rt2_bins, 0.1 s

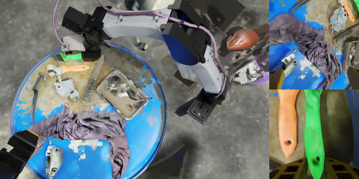R 482 -145 39, 27 22 -94, 71 -70 4, 20. L 369 201 177, 24 -48 -84, -2 -87 49, 82. Camera 164 10 742, 12 -22 -97, -79 -61 4

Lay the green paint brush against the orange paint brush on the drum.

0 128 128 128 128 127 128 255 128 128 128 128 128 128 33
